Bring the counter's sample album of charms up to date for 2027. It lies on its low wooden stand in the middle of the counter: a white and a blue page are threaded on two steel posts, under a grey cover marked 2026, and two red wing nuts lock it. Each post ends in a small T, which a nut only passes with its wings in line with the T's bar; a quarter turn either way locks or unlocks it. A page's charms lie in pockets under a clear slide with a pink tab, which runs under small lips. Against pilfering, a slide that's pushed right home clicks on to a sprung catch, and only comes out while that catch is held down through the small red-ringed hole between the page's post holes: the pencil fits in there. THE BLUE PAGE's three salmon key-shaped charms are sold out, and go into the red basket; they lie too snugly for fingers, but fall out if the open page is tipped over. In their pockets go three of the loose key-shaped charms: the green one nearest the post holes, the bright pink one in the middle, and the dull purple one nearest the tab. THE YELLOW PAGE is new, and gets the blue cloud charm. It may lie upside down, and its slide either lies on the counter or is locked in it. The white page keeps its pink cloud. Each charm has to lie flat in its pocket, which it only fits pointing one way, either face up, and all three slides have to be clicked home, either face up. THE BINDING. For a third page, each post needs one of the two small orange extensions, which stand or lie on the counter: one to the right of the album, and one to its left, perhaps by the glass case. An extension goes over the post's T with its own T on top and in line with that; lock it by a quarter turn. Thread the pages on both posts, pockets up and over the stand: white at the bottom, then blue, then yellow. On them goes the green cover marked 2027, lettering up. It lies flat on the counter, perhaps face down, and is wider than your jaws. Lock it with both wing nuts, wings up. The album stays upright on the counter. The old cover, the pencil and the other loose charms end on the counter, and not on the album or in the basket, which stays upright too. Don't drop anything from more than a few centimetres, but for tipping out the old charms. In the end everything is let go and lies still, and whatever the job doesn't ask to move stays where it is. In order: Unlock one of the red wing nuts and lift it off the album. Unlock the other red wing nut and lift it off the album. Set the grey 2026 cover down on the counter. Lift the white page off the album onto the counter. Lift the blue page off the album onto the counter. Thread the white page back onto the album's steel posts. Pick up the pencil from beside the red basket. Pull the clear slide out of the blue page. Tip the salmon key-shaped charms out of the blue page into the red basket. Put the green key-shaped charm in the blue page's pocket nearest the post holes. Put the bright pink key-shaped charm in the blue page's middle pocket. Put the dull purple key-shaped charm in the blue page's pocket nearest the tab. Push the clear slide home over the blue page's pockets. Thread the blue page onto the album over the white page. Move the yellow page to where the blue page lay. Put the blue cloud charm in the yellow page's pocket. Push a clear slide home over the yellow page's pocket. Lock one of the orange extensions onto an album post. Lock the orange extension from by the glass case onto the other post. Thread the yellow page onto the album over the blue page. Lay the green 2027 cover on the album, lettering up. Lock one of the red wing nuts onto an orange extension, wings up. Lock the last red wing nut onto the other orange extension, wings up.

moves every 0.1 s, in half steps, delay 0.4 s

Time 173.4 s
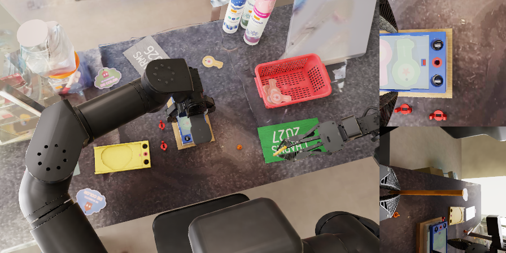C575 R567706283415548478475501597006e654668218 L505725316500600501403500475088e442632266

L500510500
L500504502
hold
hold
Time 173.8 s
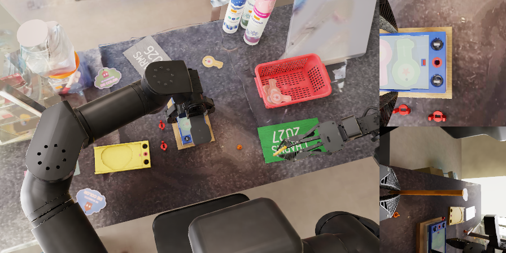C575 R567706283415548478475501597006e654668218 L505727316500600500403500475088e442634266

L498502500500500500514
L498502501500500500507
L500502500500500500506
hold
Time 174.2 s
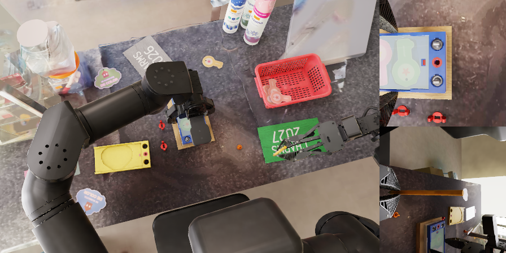C575 R567706283415548478475501597006e654668218 L505728316500600500403500475088e442635267

hold
hold
hold
hold
